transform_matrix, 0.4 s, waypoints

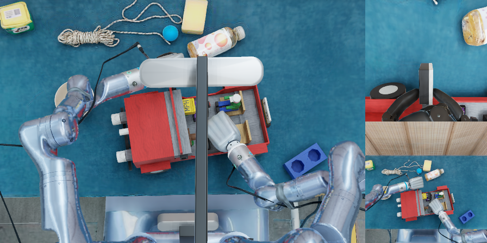R 332 -86 42, -16 21 -97, 77 64 1, 24, tips -30 99 110, -51 118 133, -53 87 95, -55 85 65, -70 83 53. L 504 54 117, 9 3 -100, 16 -99 -2, 15, tips 19 102 110, 43 111 135, 38 76 82, 48 75 63, 62 70 51. Camera 49 14 1346, 25 0 -97, 0 -100 0
right matrix: -0.620 0.768 -0.161 0.332 0.740 0.641 0.205 -0.086 0.261 0.008 -0.965 0.042; gripper: 0.024; thumb: -0.030 0.099 0.110; index: -0.051 0.118 0.133; middle: -0.053 0.087 0.095; ring: -0.055 0.085 0.065; little: -0.070 0.083 0.053
left matrix: 0.982 0.164 0.093 0.504 0.161 -0.986 0.032 0.054 0.097 -0.016 -0.995 0.117; gripper: 0.015; thumb: 0.019 0.102 0.110; index: 0.043 0.111 0.135; middle: 0.038 0.076 0.082; ring: 0.048 0.075 0.063; little: 0.062 0.070 0.051

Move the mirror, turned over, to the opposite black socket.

right matrix: -0.610 0.770 -0.190 0.325 0.746 0.638 0.192 -0.091 0.269 -0.024 -0.963 0.033; gripper: 0.023; thumb: -0.030 0.099 0.109; index: -0.051 0.117 0.133
left matrix: 0.982 0.164 0.092 0.495 0.162 -0.986 0.030 0.052 0.096 -0.015 -0.995 0.117; gripper: 0.000; thumb: 0.019 0.102 0.111
